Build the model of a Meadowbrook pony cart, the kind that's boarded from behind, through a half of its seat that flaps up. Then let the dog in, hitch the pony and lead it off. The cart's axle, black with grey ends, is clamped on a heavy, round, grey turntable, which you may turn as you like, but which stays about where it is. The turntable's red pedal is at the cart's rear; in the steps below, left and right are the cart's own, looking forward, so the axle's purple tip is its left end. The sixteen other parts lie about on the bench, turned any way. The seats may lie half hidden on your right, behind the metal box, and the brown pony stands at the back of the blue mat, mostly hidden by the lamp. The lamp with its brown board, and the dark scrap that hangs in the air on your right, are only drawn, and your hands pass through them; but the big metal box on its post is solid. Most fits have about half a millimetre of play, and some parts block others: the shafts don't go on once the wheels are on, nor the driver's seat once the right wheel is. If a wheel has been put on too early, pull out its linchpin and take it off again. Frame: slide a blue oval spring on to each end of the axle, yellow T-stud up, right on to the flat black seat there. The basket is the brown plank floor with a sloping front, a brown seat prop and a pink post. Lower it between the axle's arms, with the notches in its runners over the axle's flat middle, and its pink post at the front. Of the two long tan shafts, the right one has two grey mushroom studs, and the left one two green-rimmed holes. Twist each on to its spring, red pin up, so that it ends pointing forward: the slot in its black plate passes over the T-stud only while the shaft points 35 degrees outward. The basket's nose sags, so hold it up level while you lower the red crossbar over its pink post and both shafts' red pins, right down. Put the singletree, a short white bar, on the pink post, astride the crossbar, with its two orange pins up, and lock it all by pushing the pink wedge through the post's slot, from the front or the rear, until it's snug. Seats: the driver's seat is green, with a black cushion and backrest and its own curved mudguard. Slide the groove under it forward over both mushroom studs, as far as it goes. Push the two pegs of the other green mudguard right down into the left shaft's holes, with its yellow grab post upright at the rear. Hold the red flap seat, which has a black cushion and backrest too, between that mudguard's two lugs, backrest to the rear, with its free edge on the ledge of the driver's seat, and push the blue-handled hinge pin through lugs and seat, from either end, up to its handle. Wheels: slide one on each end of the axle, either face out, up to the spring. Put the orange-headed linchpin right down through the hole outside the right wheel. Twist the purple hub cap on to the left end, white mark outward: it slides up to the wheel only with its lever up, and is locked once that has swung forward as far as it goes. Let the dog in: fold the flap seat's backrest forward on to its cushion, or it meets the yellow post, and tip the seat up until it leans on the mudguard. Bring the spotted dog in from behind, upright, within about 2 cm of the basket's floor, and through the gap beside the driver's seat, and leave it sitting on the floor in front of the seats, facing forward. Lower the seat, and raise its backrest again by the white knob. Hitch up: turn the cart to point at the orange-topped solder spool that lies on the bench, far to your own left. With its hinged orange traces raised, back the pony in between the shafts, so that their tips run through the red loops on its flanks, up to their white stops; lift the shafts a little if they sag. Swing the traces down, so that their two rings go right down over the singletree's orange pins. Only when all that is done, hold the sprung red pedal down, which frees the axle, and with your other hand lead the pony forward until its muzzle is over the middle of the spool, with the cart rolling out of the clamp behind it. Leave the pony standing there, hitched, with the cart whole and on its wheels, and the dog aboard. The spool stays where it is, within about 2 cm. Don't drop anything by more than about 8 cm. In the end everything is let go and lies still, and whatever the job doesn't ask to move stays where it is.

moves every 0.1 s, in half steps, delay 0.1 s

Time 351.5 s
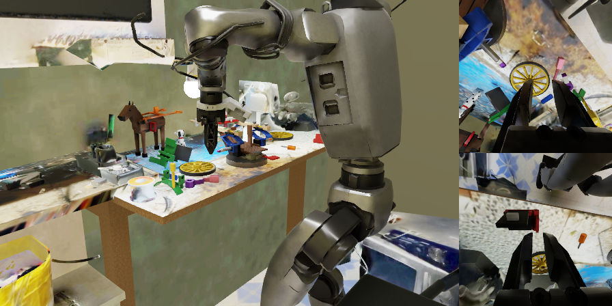C517 R572562523497600497448496415014e600484516 L491561451498600505500505400026e493496406

L511516478496508507500
L511514478495506505500
L511514480495506505500
L509514479495506505500
